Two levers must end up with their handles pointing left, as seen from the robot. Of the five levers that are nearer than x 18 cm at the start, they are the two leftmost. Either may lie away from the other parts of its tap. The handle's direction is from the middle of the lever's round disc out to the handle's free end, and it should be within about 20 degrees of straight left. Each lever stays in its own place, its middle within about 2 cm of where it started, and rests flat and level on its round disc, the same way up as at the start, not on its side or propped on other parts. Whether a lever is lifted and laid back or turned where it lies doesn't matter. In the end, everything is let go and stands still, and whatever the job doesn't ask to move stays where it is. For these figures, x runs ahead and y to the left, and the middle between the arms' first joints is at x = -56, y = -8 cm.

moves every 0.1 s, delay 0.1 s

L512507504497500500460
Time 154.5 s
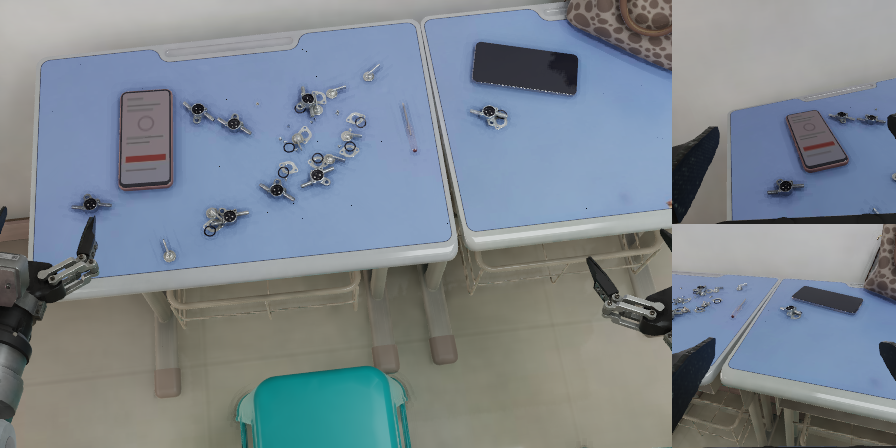C567 R580732344462529588592504538101e612738190 L412725352510524596599501489100e406740194

L524515507493499501460
L533517509492498501460e488495518
L535515509492498500460e483491521
L536518508490498501460
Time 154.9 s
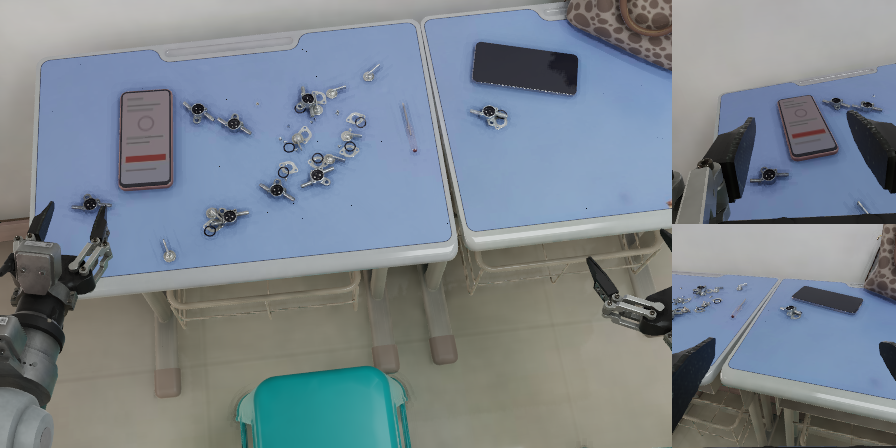C567 R580732344462529588592504538101e612738190 L419731355506534594600500494052e404739199

L525511506494499501471
L525511506494498501487e478481526
L527517508491494501500e476478540
L533517508490495502500
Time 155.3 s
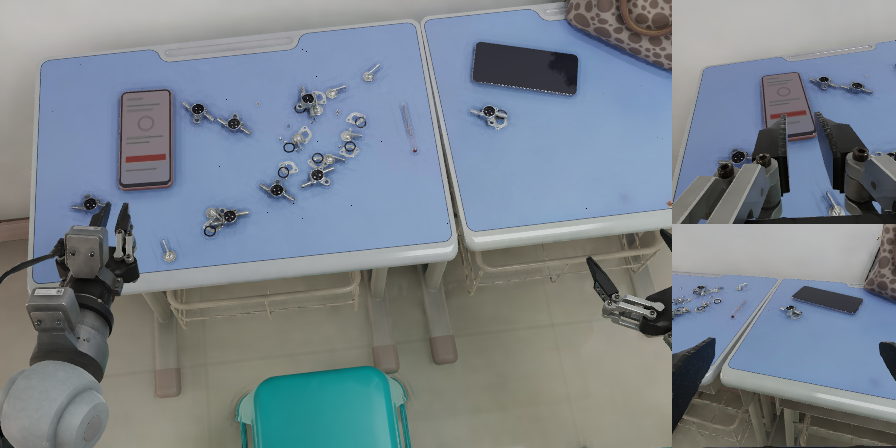C567 R580732344462529588592504538101e612738190 L429738357500545589600500500018e397734210

L534517509489493500500
L534517510488490499500e510503566
L525509508493494500500
L522508508493492499500
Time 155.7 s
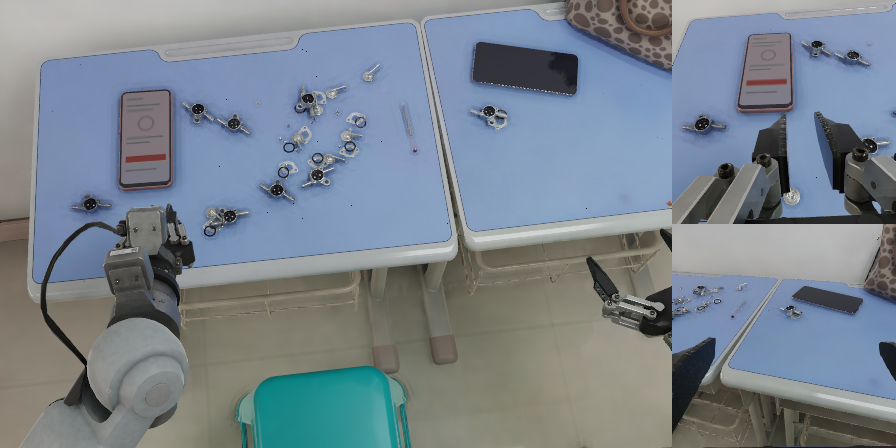C567 R580732344462529588592504538101e612738190 L441746360489559580599500513018e397733232

L520516507489486498500e532513553
L527515509489487497500e521492561
L520512508490486498500
L514510507491485498500
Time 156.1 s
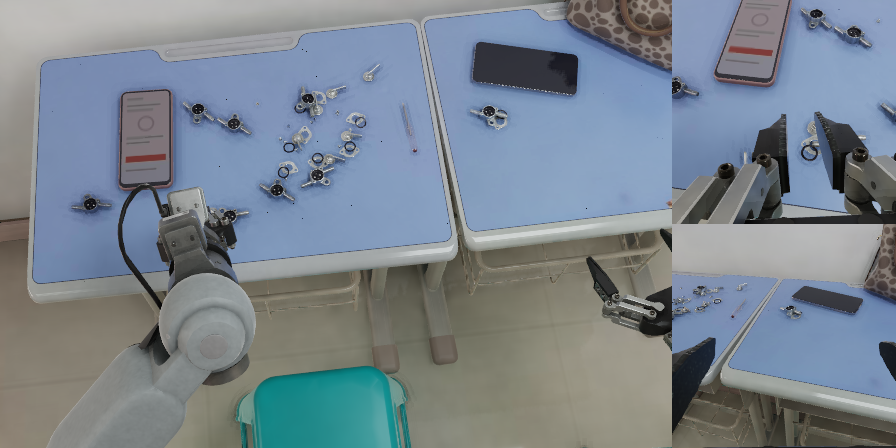C567 R580732344462529588592504538101e612738190 L451752362480571567595498530018e404730253

L499509506490481501500e485364575
L489504506493485503500e499403549
L488499508495486503500e512433535
L497503505494486499500
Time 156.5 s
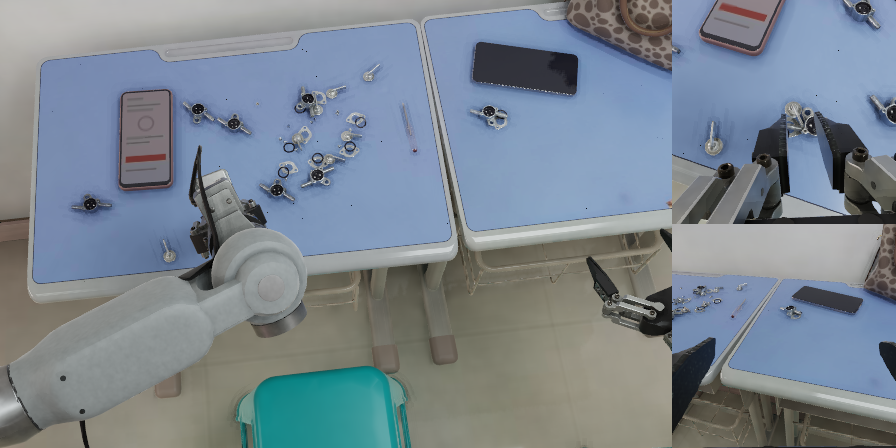C567 R580732344462529588592504538101e612738190 L455757363471580553587499549018e399694276

L501501505496491499500
L499502505497490498500e515476516
L501505502495487497500e518474517
L500501505497489498500
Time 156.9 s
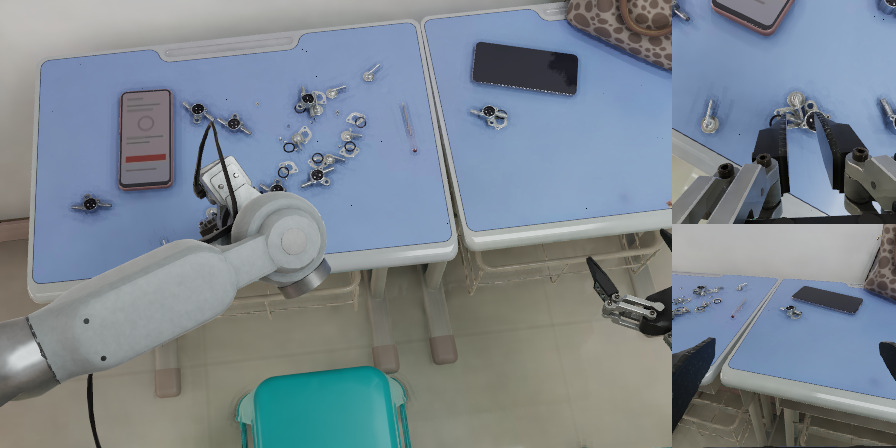C567 R580732344462529588592504538101e612738190 L456759363467585541578500563018e405682284

L499502504496487497500
L500506501494483495500e517484513
L499502504496485496500
L496501505498488497500
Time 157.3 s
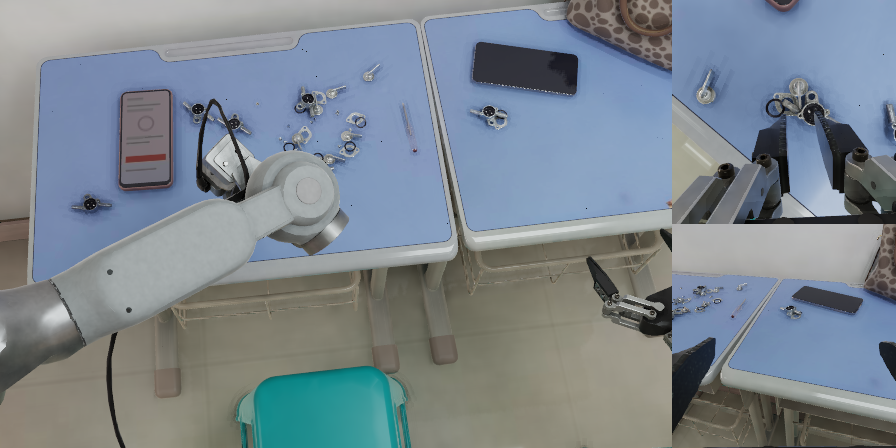C567 R580732344462529588592504538101e612738190 L457761364465590528564500577018e411677290

L497501502499493498500
L498499501
hold
hold
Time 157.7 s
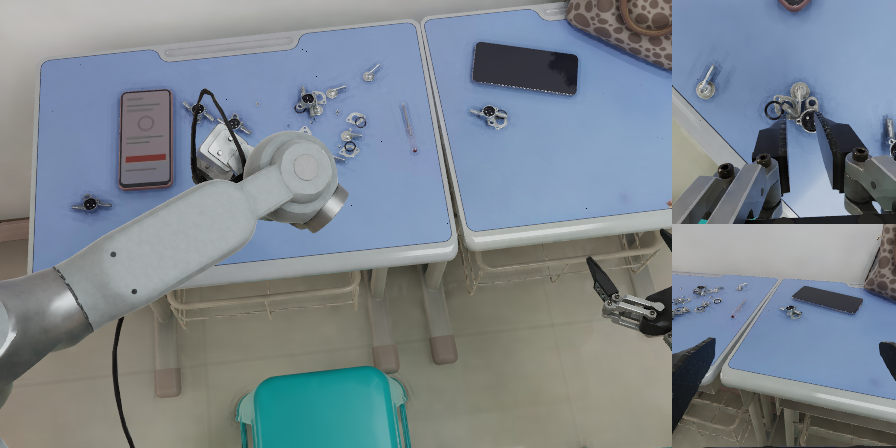C567 R580732344462529588592504538101e612738190 L456761364466591524557500582018e413676291

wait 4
L495506504500504500492
L492511508500506500492
L491510505500504500495
L494510503500505500500
L496510503500507501500
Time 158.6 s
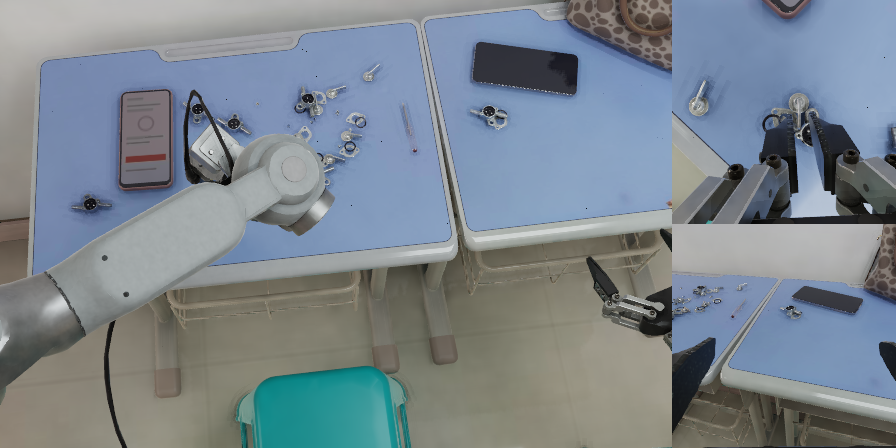C567 R580732344462529588592504538101e612738190 L454764367467591527562500578011e411677290

L496511501499506501500
L498508500499504500500
L498507500
L499508500
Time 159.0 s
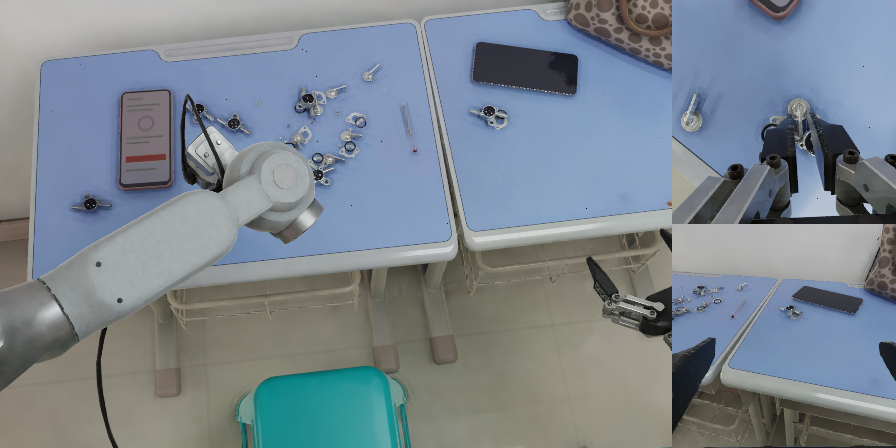C567 R580732344462529588592504538101e612738190 L453767368469591528568500574011e410678289

L499509500
L499508500
L500505500
L500503500
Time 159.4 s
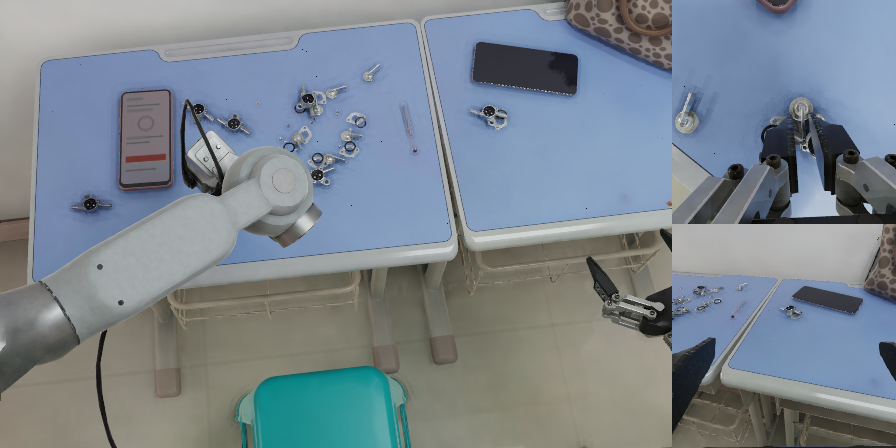C567 R580732344462529588592504538101e612738190 L453769367469591528568501573011e410679289

hold
hold
L500501501500500500489
L500501501500500500489
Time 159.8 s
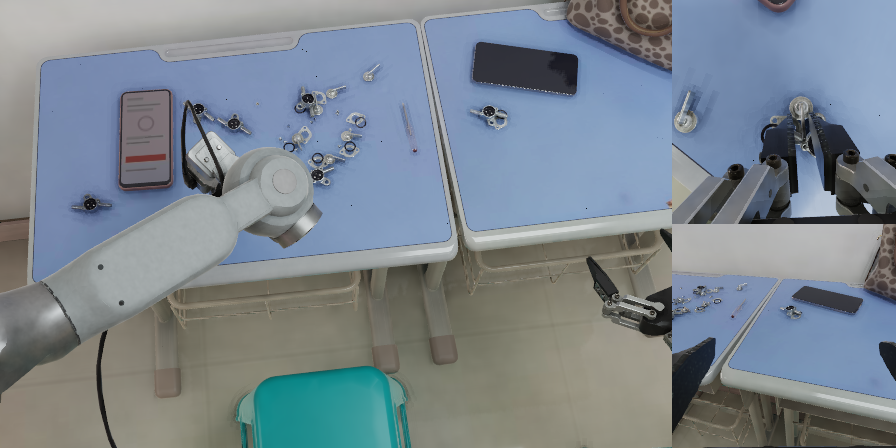C567 R580732344462529588592504538101e612738190 L453769367469591528568501573008e410679289

hold
hold
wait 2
L500490500
L500480500
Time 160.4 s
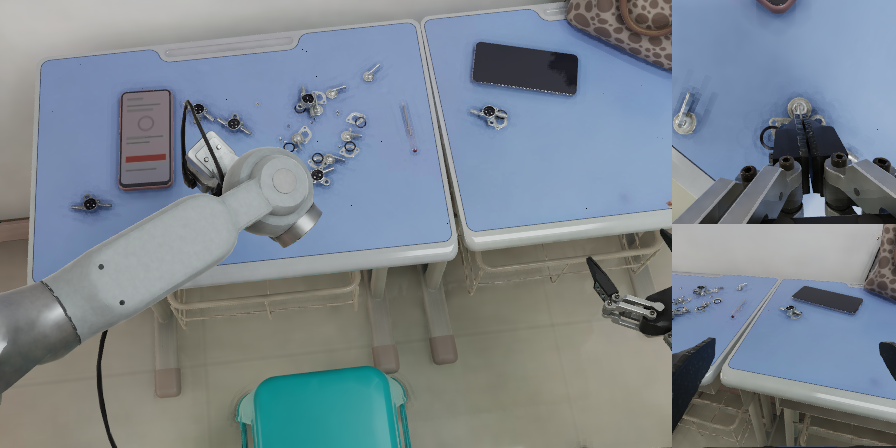C567 R580732344462529588592504538101e612738190 L453769367469591528568501573001e410679289

L501482501
L500491502
L499498499
L499498499
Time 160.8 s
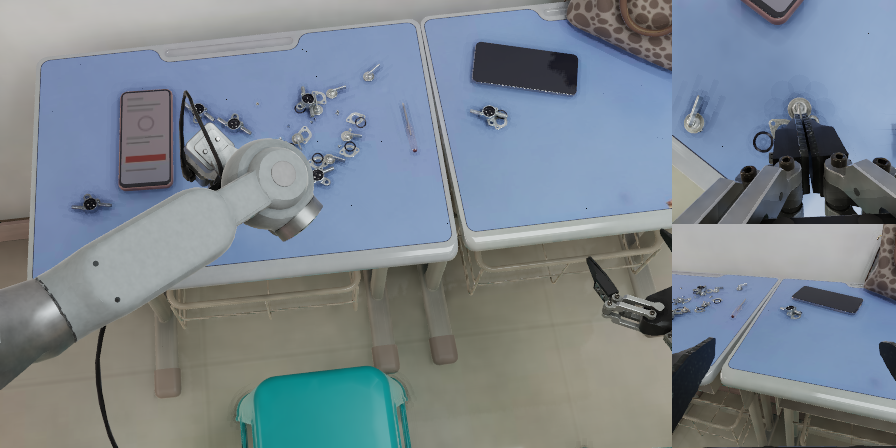C567 R580732344462529588592504538101e612738190 L453765368469591528568500573001e410677288

L499498499
L499498500
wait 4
L500500500500505500499
L499500500500510500499
L498500499501515500499
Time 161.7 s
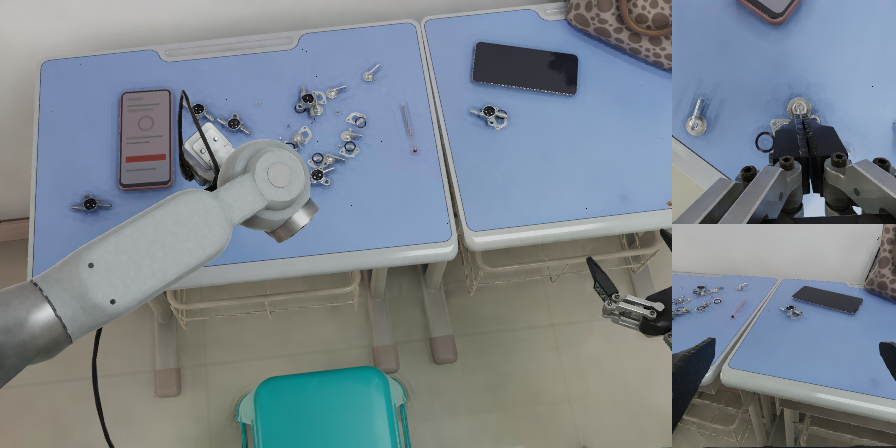C567 R580732344462529588592504538101e612738190 L453765368471591529572501570001e408677287

L499500498501518500499
L498500497500519500499
L499500498500519500499
L498501499500518500499
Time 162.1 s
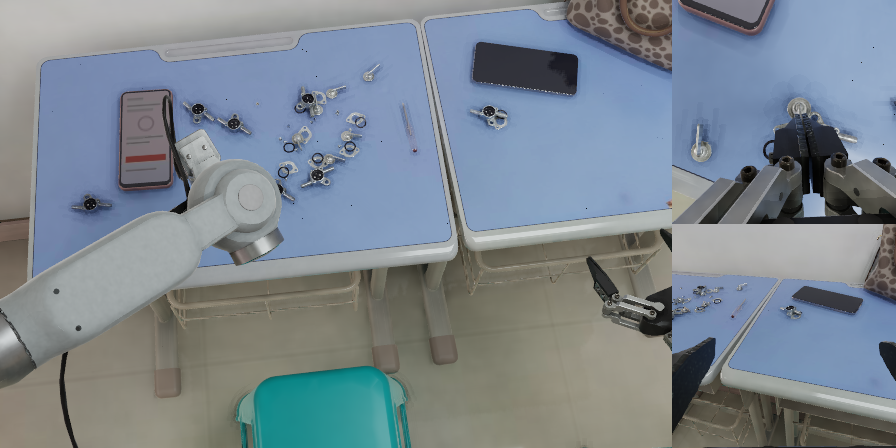C567 R580732344462529588592504538101e612738190 L452764367480591537587500549001e401675281

L498501499500518501499
L497500499500519501499
L498500498500519500499e484504482
L496501499500518500499e485504482
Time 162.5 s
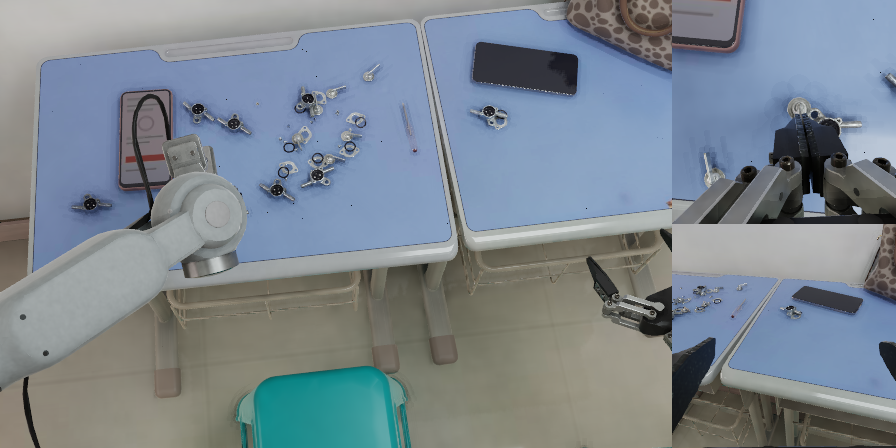C567 R580732344462529588592504538101e612738190 L452764367490591541598501522001e395674275

L499502499500518499499
L498502499500518500499
L496501499500518500499
L497501500500518500499
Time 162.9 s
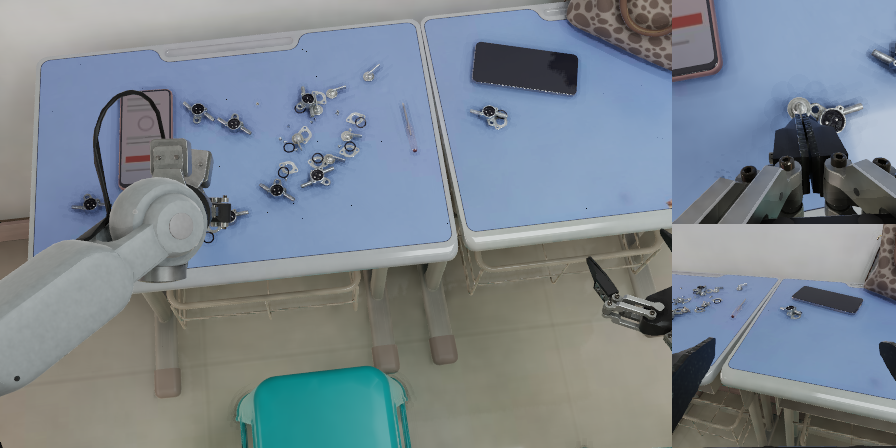C567 R580732344462529588592504538101e612738190 L451764367503591542600500494001e390674268

L495501500500517500499e497480494
L496501500499518500499e503465499
L491500501500518502499
L491500502500518502499
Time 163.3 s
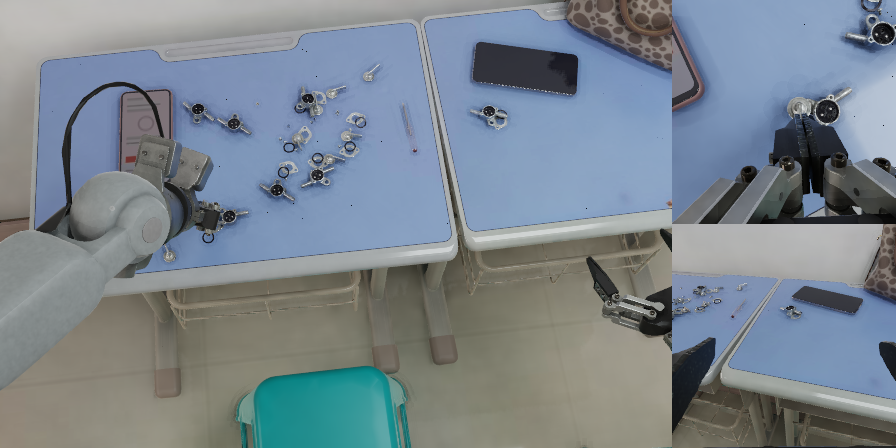C567 R580732344462529588592504538101e612738190 L451764367515590540594499466001e389667266

L494502501500518501499e506481503
L494501502500518501499
L494501502500518501499
L495501504500517501499
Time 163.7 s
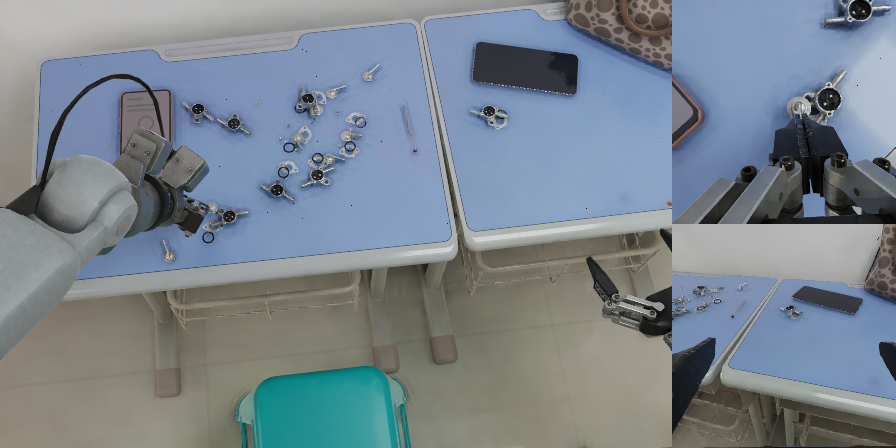C567 R580732344462529588592504538101e612738190 L450764367525591534581500441001e391660267

L495501503500517501499e514482512
L496500503500518500499e517482514
L491501503500518502499
L492502504500518501499
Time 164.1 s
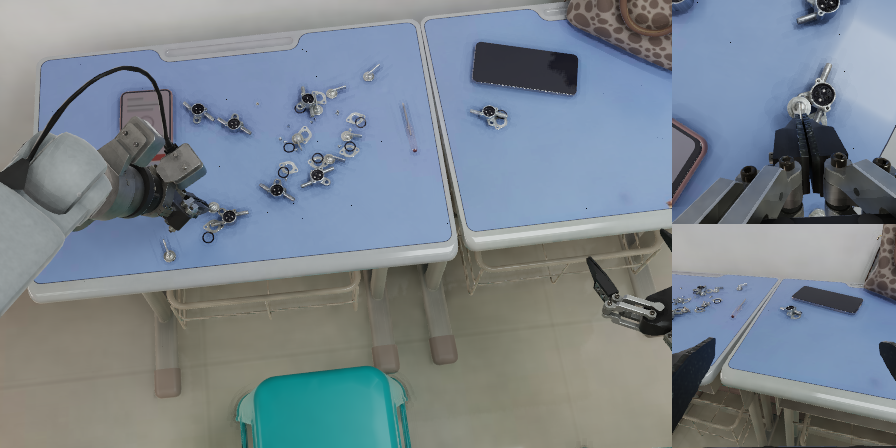C567 R580732344462529588592504538101e612738190 L450764367534590526562499421001e396655271

L496501504500518501499
L495503503500518501499
L496504503500518501499
L495507503500518501499
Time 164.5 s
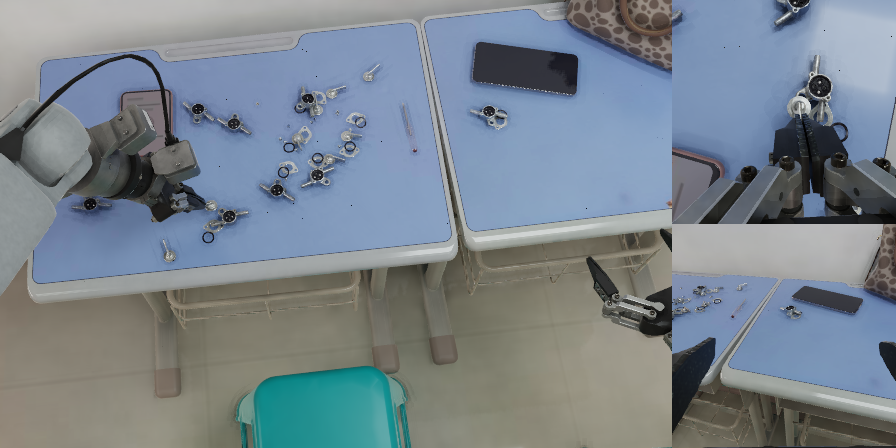C567 R580732344462529588592504538101e612738190 L449764368540590516537500407001e401655277

L496508503500519501499
L496508502500514501499
L497507502500510501499e507514510
L498508500499505500499e503512506
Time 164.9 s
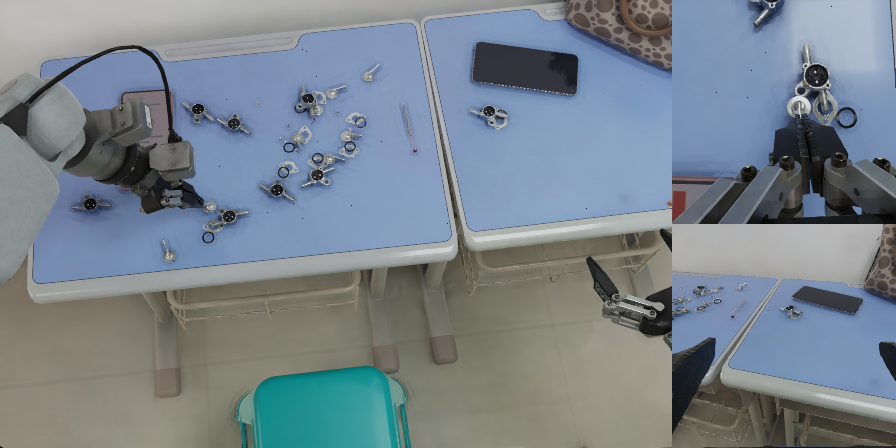C567 R580732344462529588592504538101e612738190 L448766369542591507514501401001e406659283

L502508502
L501509500
L501507499
L501506499
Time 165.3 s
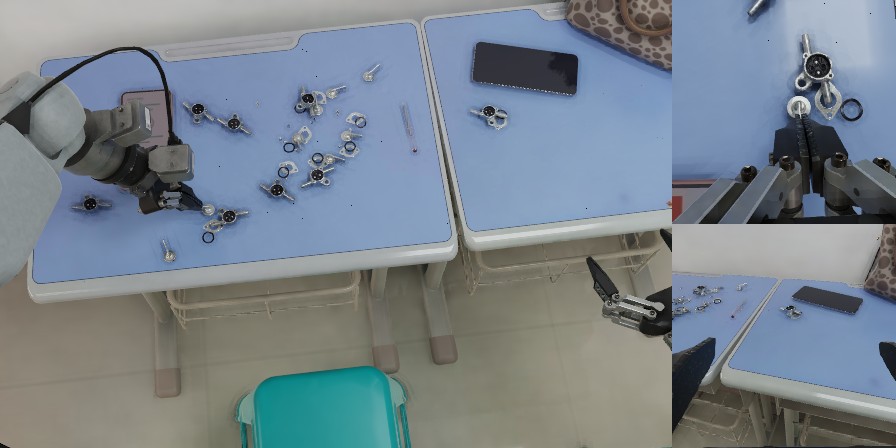C567 R580732344462529588592504538101e612738190 L448768369542591505512500401001e407662285

L501506499
L502504499
L501503499
L501502499
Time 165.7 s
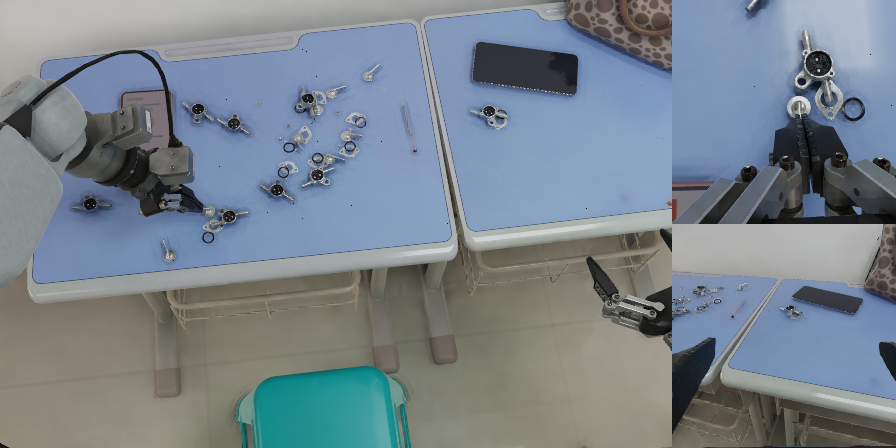C567 R580732344462529588592504538101e612738190 L448770369542591505512500401001e407662285

L501502499
L501502499
L501502499
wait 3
L500501500500500500514
L500501500500500500510
L500500500500500500507
hold
hold
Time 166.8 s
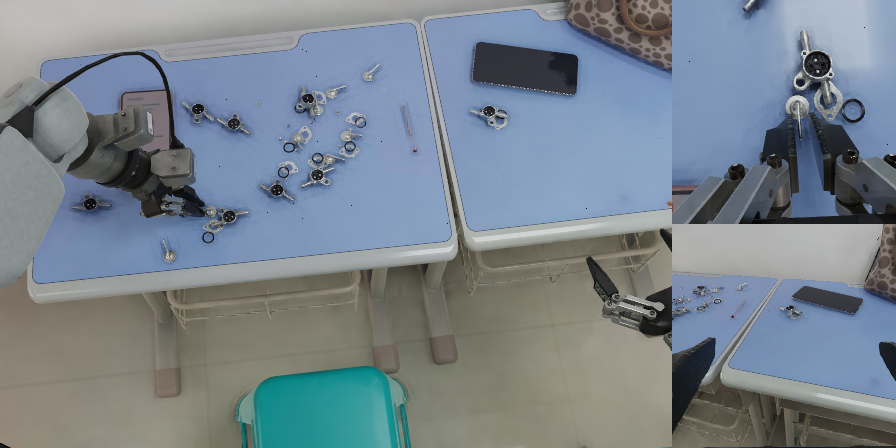C567 R580732344462529588592504538101e612738190 L448770369542590505512500401010e407663285

hold
L500492500
L500485500
L499485500500506503506
L498489499500511506506
L498490499501515507505
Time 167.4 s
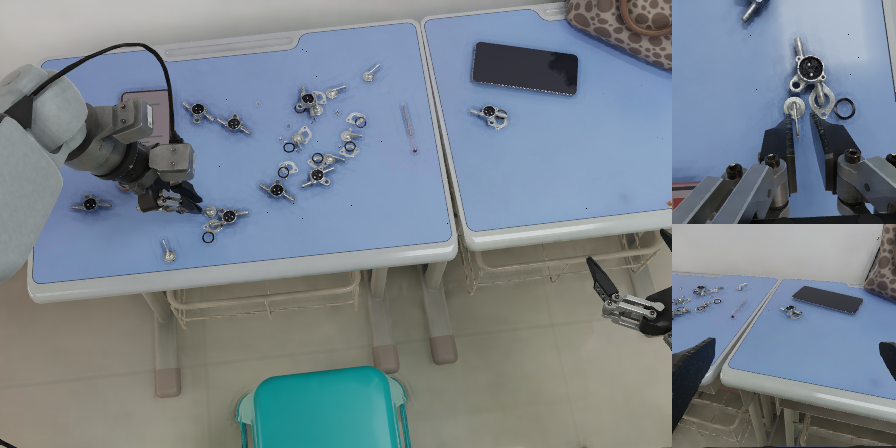C567 R580732344462529588592504538101e612738190 L448766369540592502506500400013e408660285

L496490497501516508500
L494491496501515508500
L494491495501516508500
L492492494502516508500
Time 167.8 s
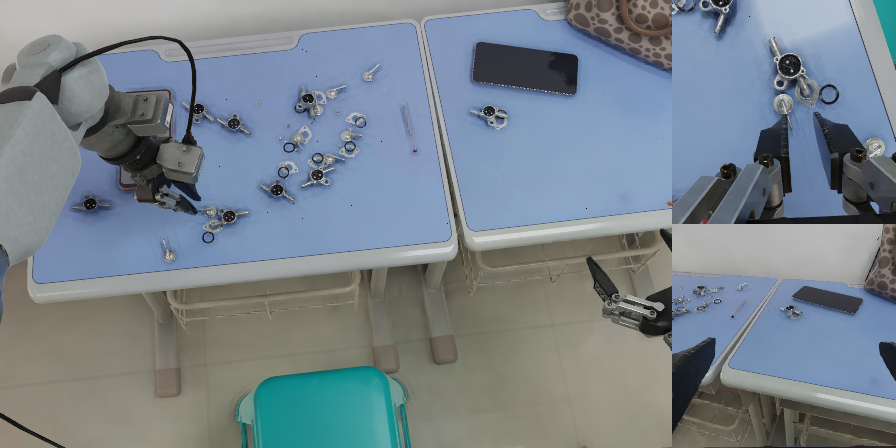C567 R580732344462529588592504538101e612738190 L446762367529596495482500402016e414656288

L493492493502516507500
L493494491502516507500
L493495490503516507500
L494495489504517507500
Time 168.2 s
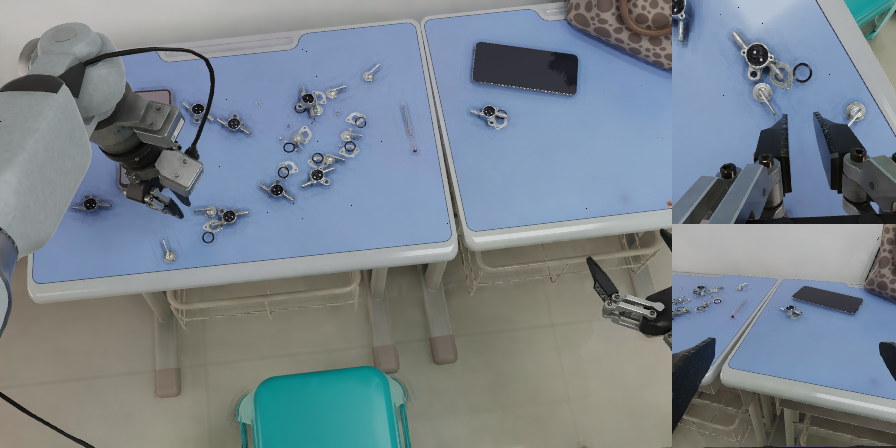C567 R580732344462529588592504538101e612738190 L443760364516598493459500409016e416651288

L494496489504517507500
L493497488504516506500
L493498488504516506500
L493499489504516506500
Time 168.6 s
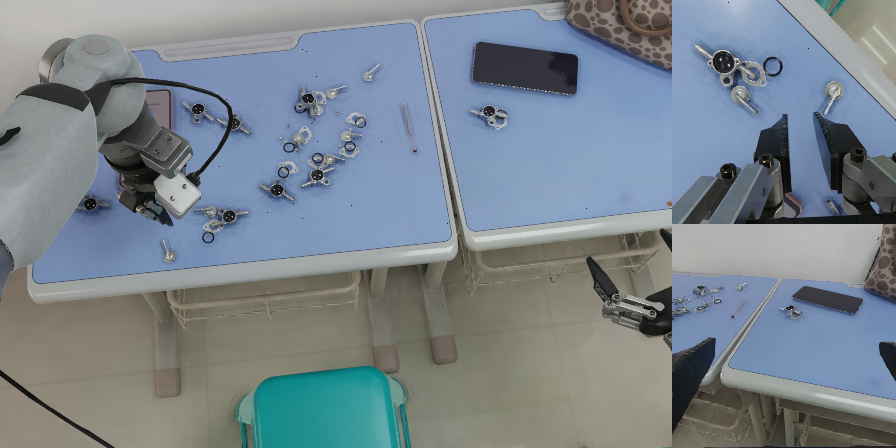C567 R580732344462529588592504538101e612738190 L440759361505600497438501422016e416645285

L496499490504515505500
L497500492502509503500
L497500493503510502500
L495501494505514504500e486498488
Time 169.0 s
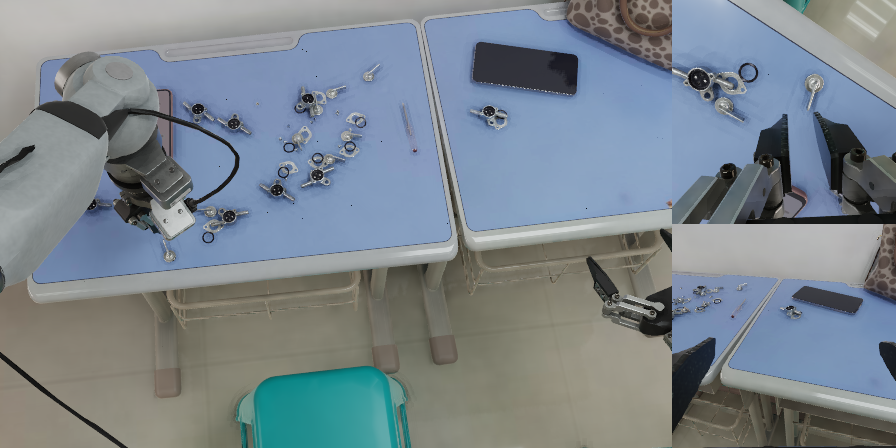C567 R580732344462529588592504538101e612738190 L438758358498600503424500435016e414641282

L498501493503509503500e488500491
L504502495504510501500
L500502497506515503500
L500502494505513502500
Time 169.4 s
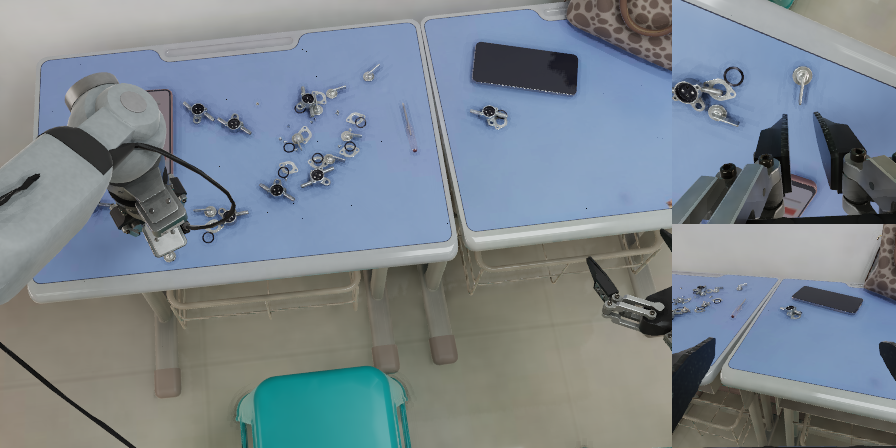C567 R580732344462529588592504538101e612738190 L436759357494599511414500450016e410640278

L501503495504510501500
L500502497502506501500
L500501497
hold
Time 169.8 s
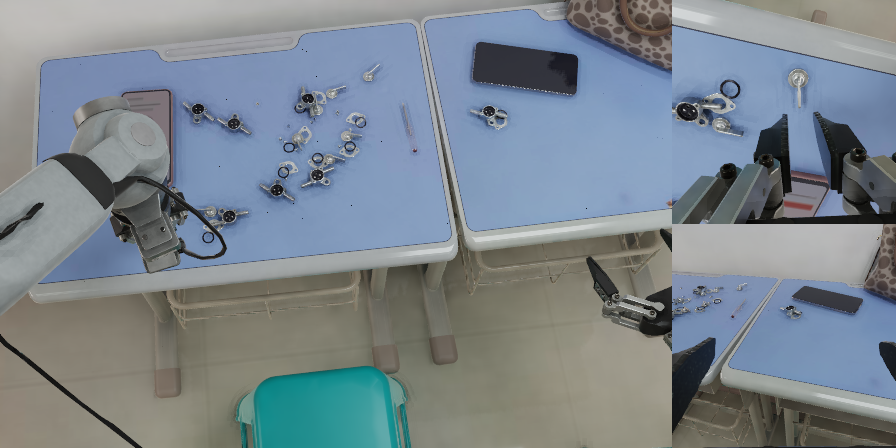C567 R580732344462529588592504538101e612738190 L437760356493598516408500461016e408639276

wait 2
L499508499500500500493
L499514500500500500494
L499514498499500500495
L499512499
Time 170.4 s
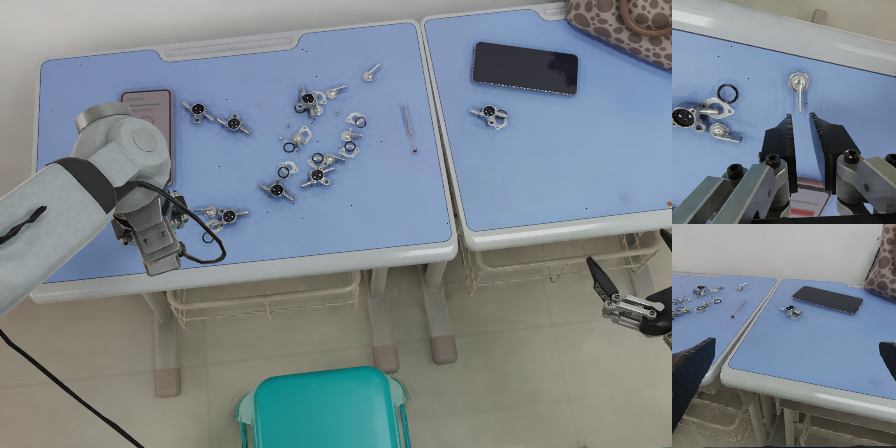C567 R580732344462529588592504538101e612738190 L436763356493598516408500461011e407640276

L500510501
L500511500500501500500
L499508500
L499508500
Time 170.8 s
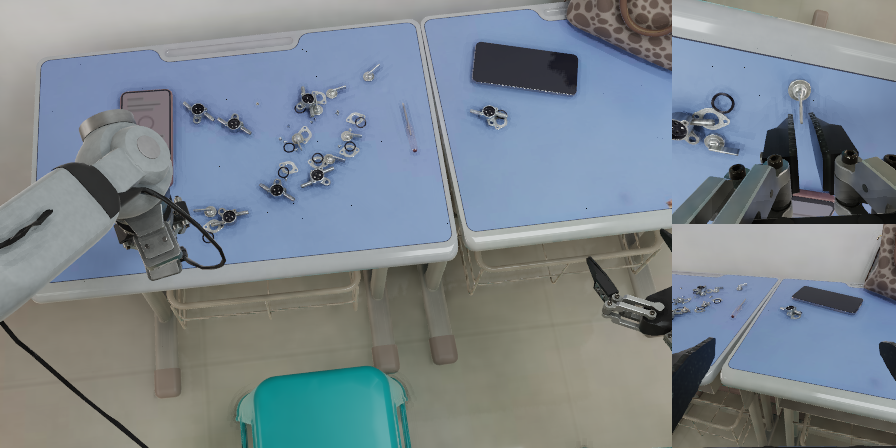C567 R580732344462529588592504538101e612738190 L436766356494598516407500462010e407642277

L499508500
L499509500
L500508500
L500505500
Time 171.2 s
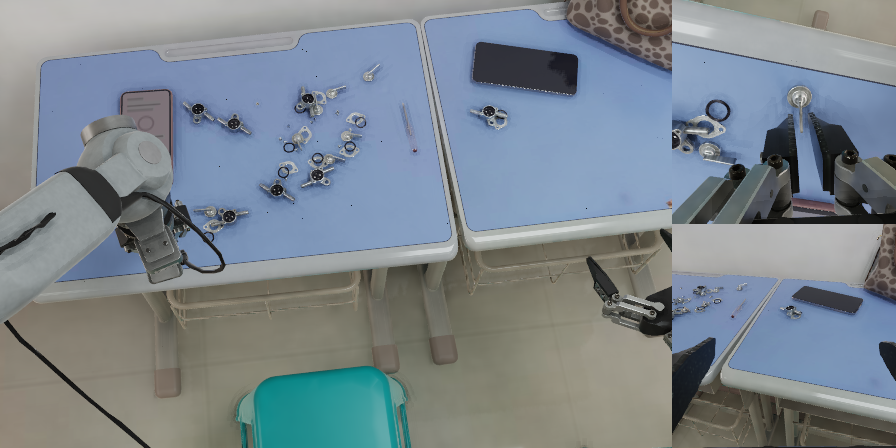C567 R580732344462529588592504538101e612738190 L436769356494598516407500462010e407644278

L500502500
hold
hold
L499501500500500500490
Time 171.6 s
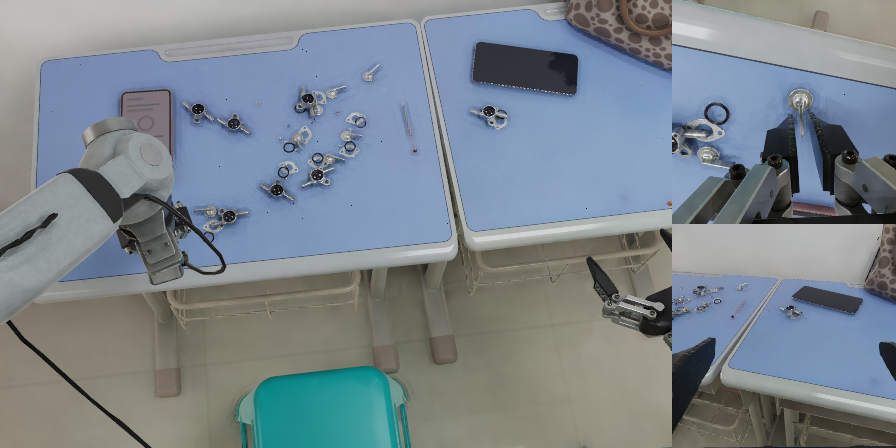C567 R580732344462529588592504538101e612738190 L436770356494598516407500462010e408644278

L499501500500500500490
hold
hold
hold
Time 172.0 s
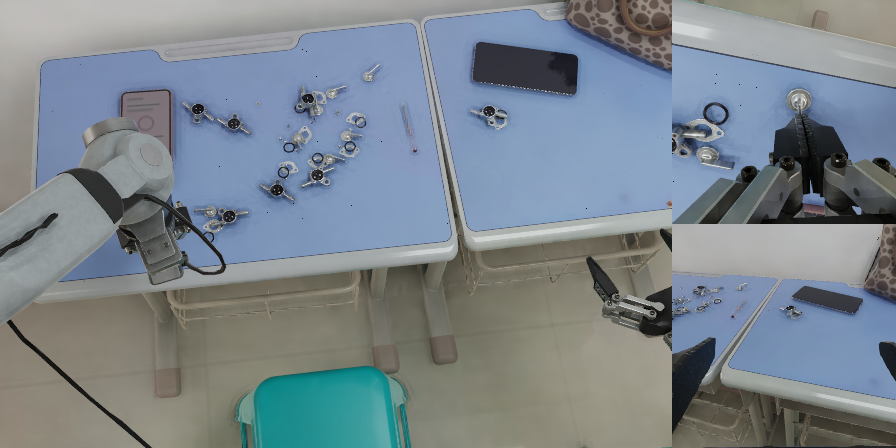C567 R580732344462529588592504538101e612738190 L436770356494598516407500462001e408644278

hold
L500490500
L500479500
L501482502
L502492502
L502498500
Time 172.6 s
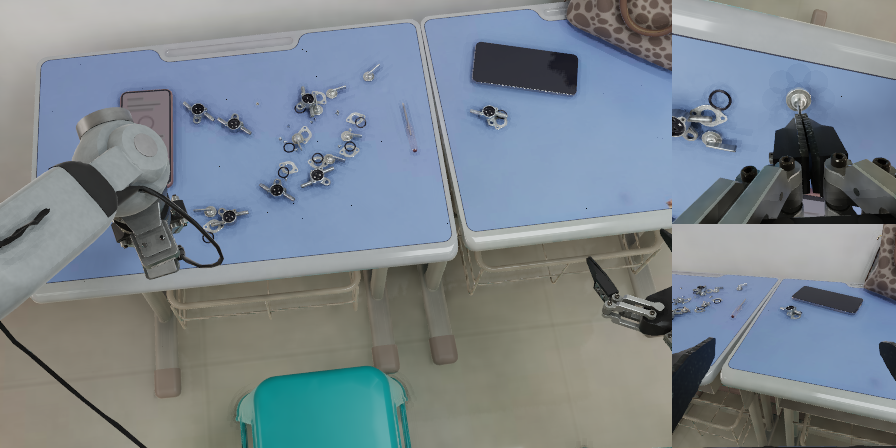C567 R580732344462529588592504538101e612738190 L436765356493598516407500462001e407642277

L502498499
L501498500
L501498500
L501498501
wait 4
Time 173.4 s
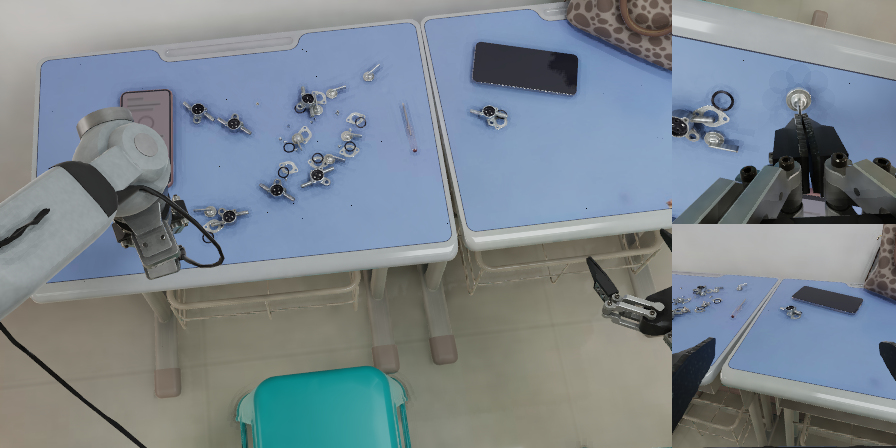C567 R580732344462529588592504538101e612738190 L436765356494598516407500462001e407642277

L500500500500495500499
L499500500500490500499
L499500500500486500499
L498500500500482500499
L498501501500481501499
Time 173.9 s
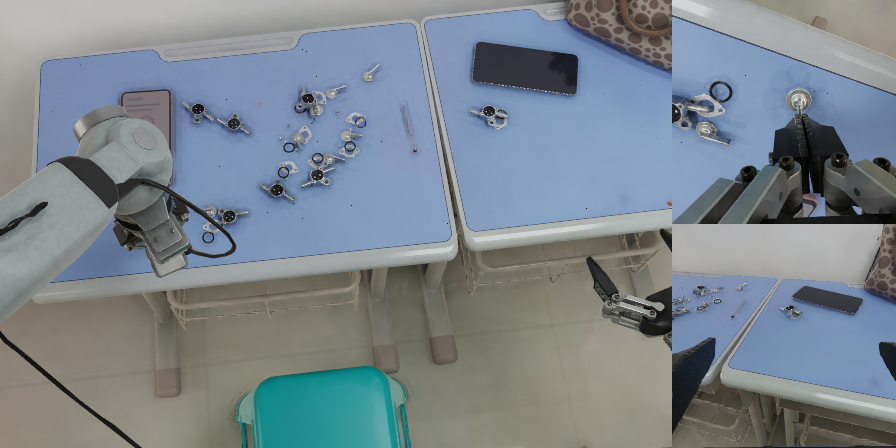C567 R580732344462529588592504538101e612738190 L436765356492599515415501447001e408642277

L499502500500482501499
L500502499500482500499e499507504
L499501499500482500499e498508503
L500502499500481500499
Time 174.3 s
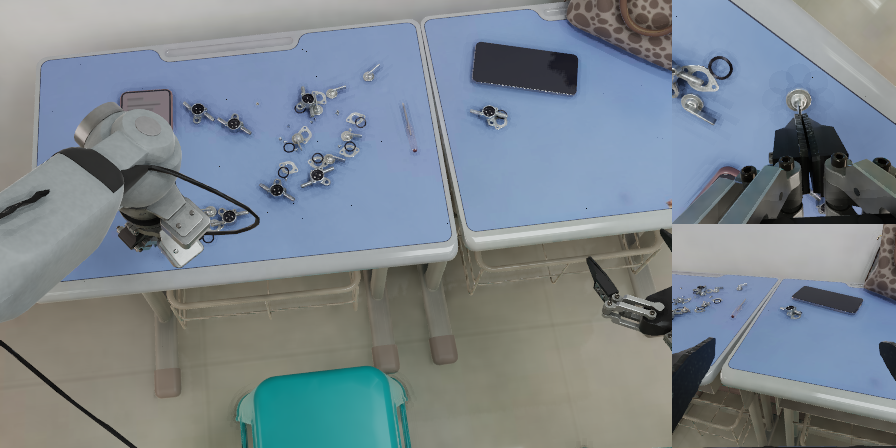C567 R580732344462529588592504538101e612738190 L435764355487598512433500425001e409642279

L499502499500481500499
L500502499500482500499
L499501499500481500499
L500501499500481500499
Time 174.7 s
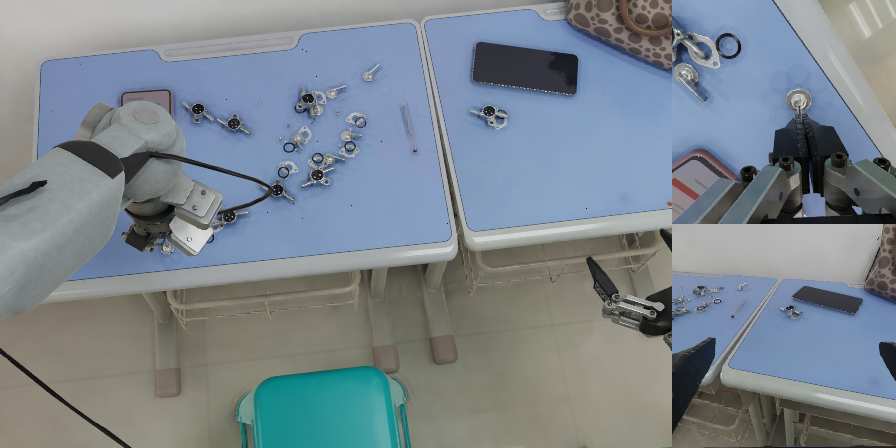C567 R580732344462529588592504538101e612738190 L435764355485598508458500409001e410644280

L500502499500482500499
L500503498499482500499
L500503498499481500499e499510504
L500504499500481501499e499511504
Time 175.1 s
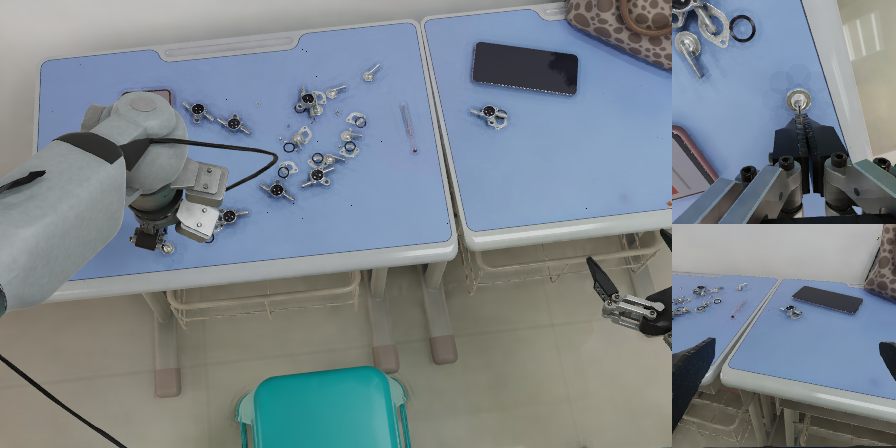C567 R580732344462529588592504538101e612738190 L434764354483599503484500401001e411646282

L502506499500481500499
L501507498500486500499
L501506499500490500499
L501507499500495500499
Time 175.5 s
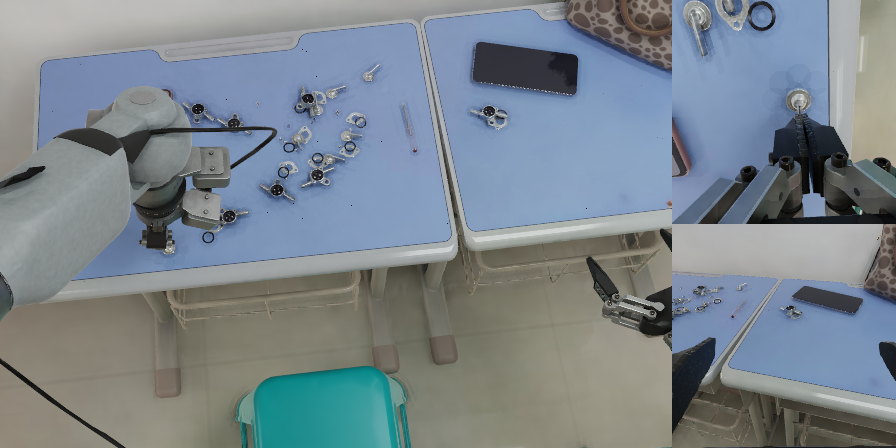C567 R580732344462529588592504538101e612738190 L435766354483598499508500400001e411649283

L500508501e507497504
L500509500e509495505
L496506500
L497504500
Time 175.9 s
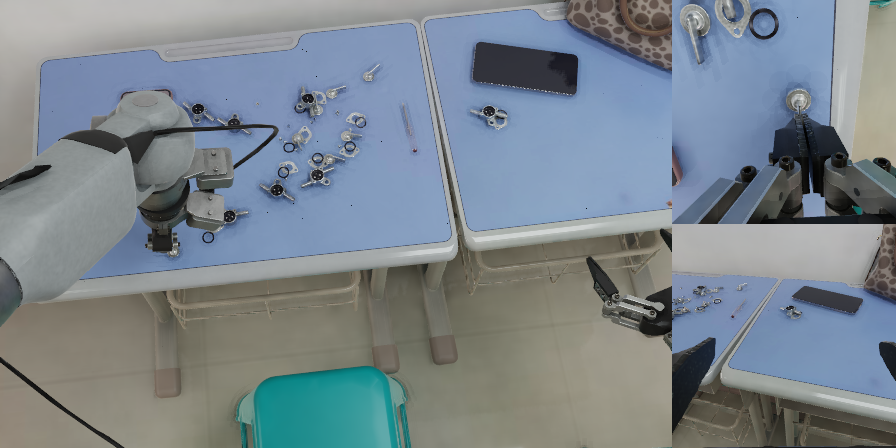C567 R580732344462529588592504538101e612738190 L435769354483599498511500401001e412649285

L499505500
L499505499
L499504498e506496502
L499502499e506495502
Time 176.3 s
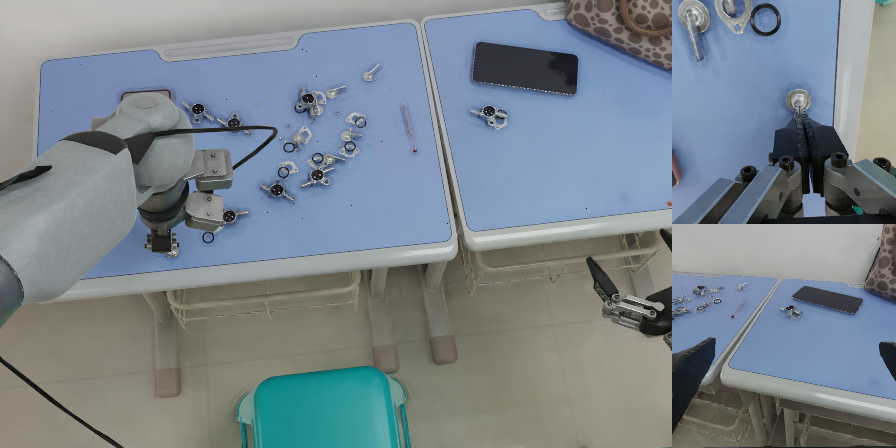C567 R580732344462529588592504538101e612738190 L435770354483599498511500401001e413649285

L498501499
L498501499
L499501500
hold
L499501500500500500514
L499501500500500500510
